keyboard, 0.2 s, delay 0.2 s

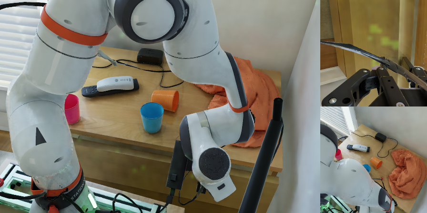R 139 919 619, 6 86 51, 24 -51 83, 30. Camera 876, 0 71 71, 100 0 0

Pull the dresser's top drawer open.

> a5 r1 s17 k3 j1
